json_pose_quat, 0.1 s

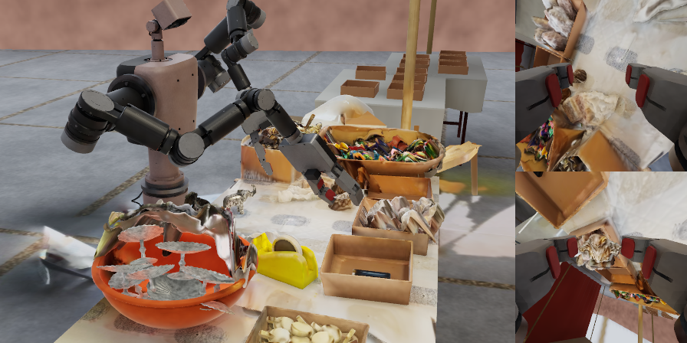R 636 -41 152, 49 37 -79, -83 49 -28, 69. L 388 153 174, 54 -9 -83, -77 -46 -45, 106. Camera 951 -1677 846, -32 88 -34, 94 34 0
{"right": {"position": [0.636, -0.041, 0.152], "rotation": [0.324, -0.506, 0.799, 0.027], "gripper": 0.069}, "left": {"position": [0.388, 0.153, 0.174], "rotation": [0.111, -0.811, 0.509, -0.266], "gripper": 0.106}}

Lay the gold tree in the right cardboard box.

{"right": {"position": [0.675, -0.086, 0.149], "rotation": [0.337, -0.380, 0.861, 0.022], "gripper": 0.022}, "left": {"position": [0.388, 0.154, 0.174], "rotation": [0.111, -0.812, 0.508, -0.266]}}
